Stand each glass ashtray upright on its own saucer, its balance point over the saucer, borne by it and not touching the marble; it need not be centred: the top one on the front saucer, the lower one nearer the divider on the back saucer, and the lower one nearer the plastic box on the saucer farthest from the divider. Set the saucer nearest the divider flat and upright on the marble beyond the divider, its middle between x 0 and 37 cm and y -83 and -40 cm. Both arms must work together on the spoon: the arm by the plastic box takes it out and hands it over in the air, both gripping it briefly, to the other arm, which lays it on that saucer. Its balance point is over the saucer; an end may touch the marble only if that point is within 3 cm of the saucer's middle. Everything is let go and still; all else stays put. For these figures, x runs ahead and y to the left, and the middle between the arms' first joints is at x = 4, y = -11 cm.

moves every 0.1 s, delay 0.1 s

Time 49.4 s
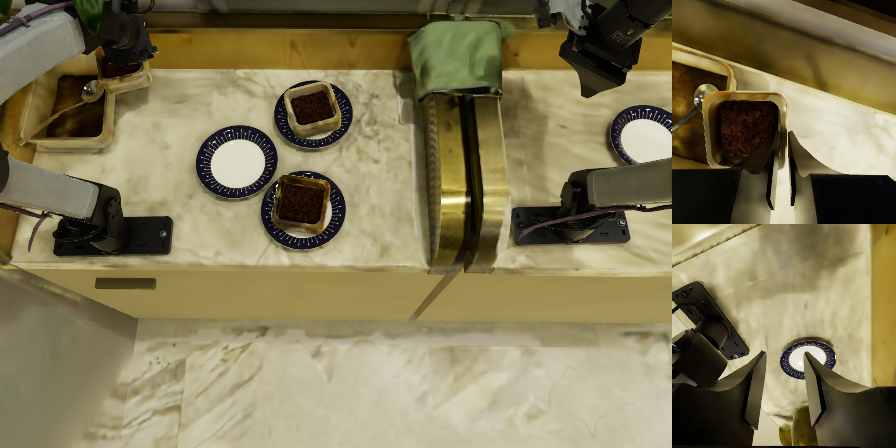C570 R590667367478597507535501594039 L404686396481578560596501528009

hold
L509500498499502500492
L518499497499505500492
L531498494499510500492
L539497492499512501492
L531498492499510501492
L529499486498510501492
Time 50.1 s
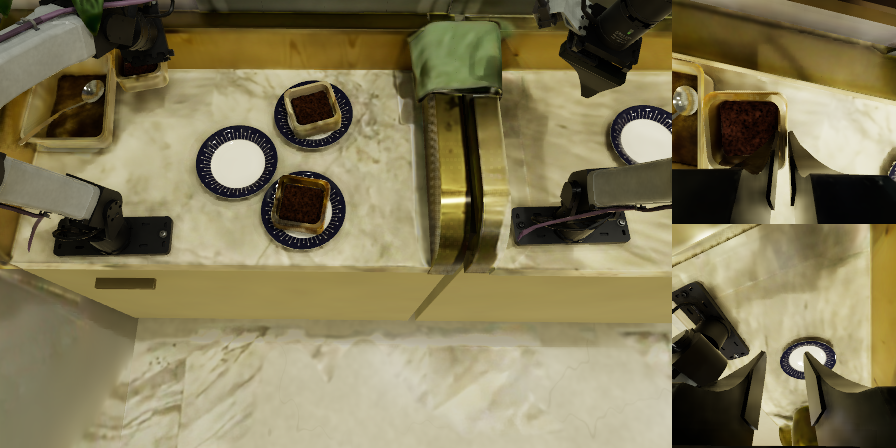C570 R590667367478597507535501594039 L414685395490577563599500517009

L528501481498510502492
L526502480497510502492
L524502472498511503492
L521503467498510503492
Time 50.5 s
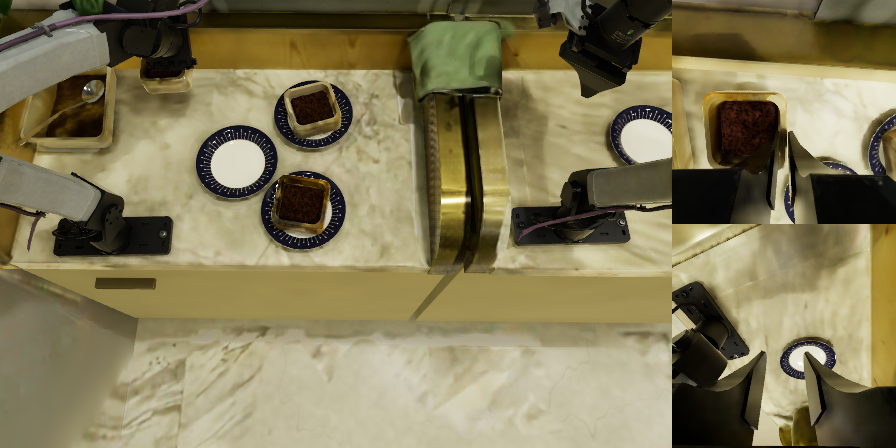C570 R590667367478597507535501594039 L426684392499577564600499503009

L515503467498509503492
L511507462497509504492
L508512458496509506492
L503513462496507506492
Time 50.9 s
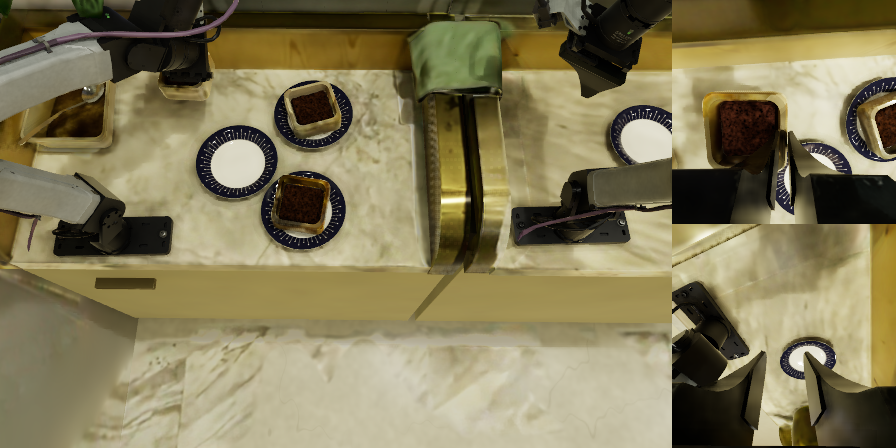C570 R590667367478597507535501594039 L436682384510575565599496489009

L505513462496507506492
L504512462497507506492
L499512469498505507492
L501512466498507507492
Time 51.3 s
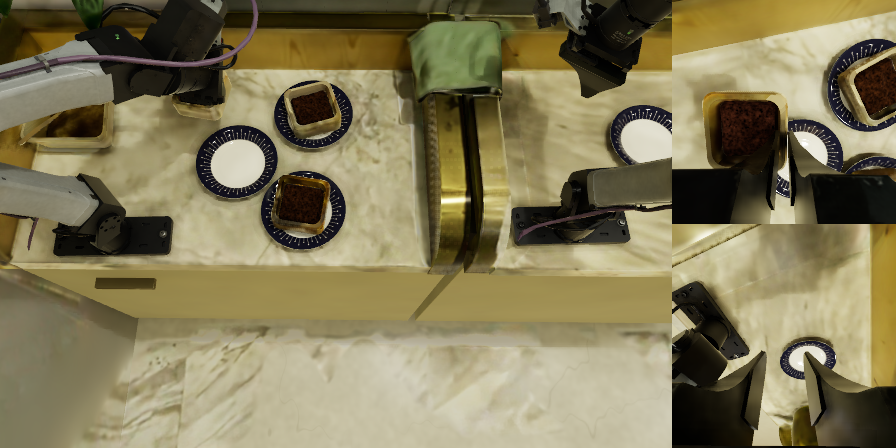C570 R590667367478597507535501594039 L443683374518576563597496476009

L501512466498507507492
L505512460499509507492
L508512458499510507492
L506516461499510507492
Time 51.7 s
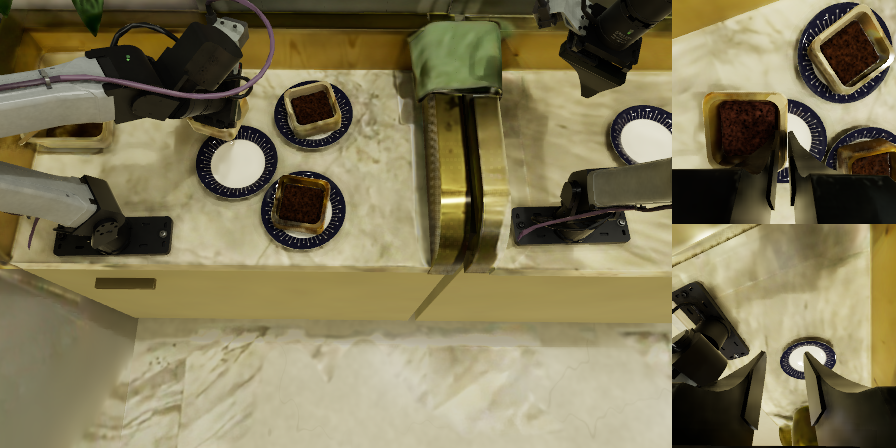C570 R590667367478597507535501594039 L451683364527576559593496463009

L503519465500509508492
L495519477500505508492
L491524485501502508492
L489528492501499507492
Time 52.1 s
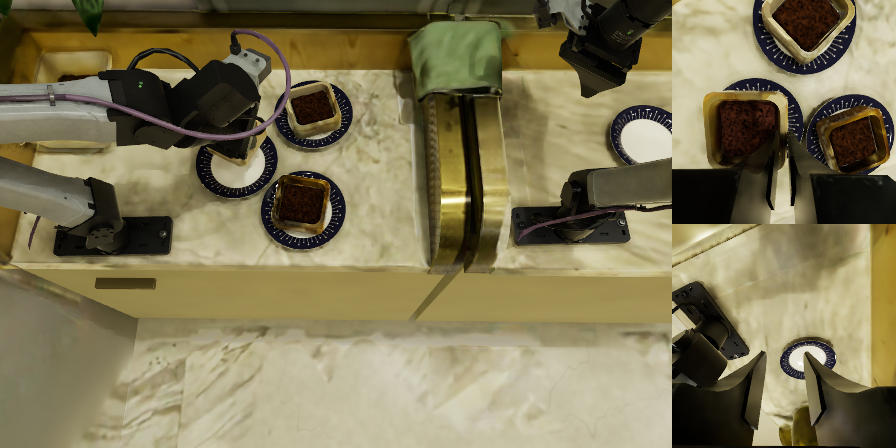C570 R590667367478597507535501594039 L457685353535576554587495451009

L490530493502499507492
L492528496502498506492
L492524500502497505492
L491521503503497504492
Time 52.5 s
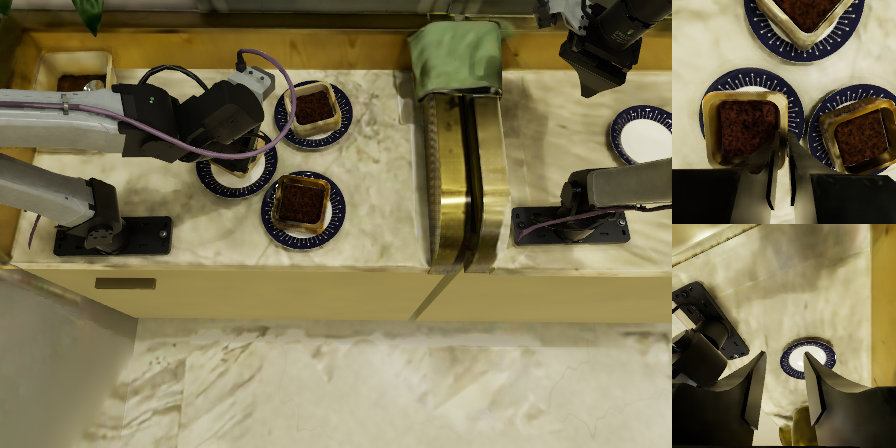C570 R590667367478597507535501594039 L457691350533578553586497450009

L490518503503497504492
L489517502503497505492
L489517502502498505492
L488517502502498505492
